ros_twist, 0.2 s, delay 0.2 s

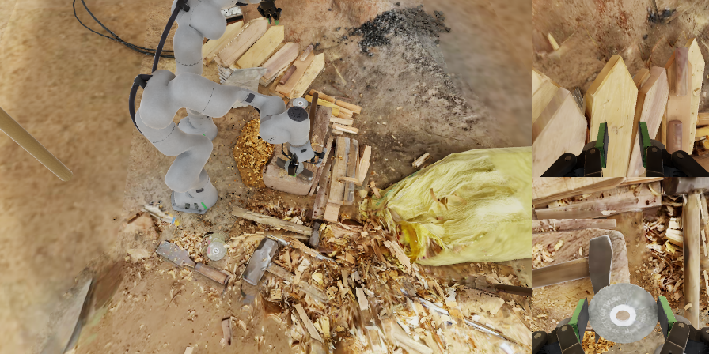R 436 -196 251, 7 -8 -99, -43 -90 4, 79. L 405 674 282, 29 7 -95, 81 -56 21, 37. Camera 260 -875 1524, 3 45 -89, 100 -7 0

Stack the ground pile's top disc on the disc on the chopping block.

right_twist: {linear: {x: 0.039, y: 0.283, z: -0.007}, angular: {x: 0.01, y: -0.03, z: 0.14}}
right_gripper: {position: 0.068}
left_twist: {linear: {x: 0.000, y: 0.000, z: 0.000}, angular: {x: 0.00, y: 0.00, z: 0.00}}
left_gripper: {position: 0.036}
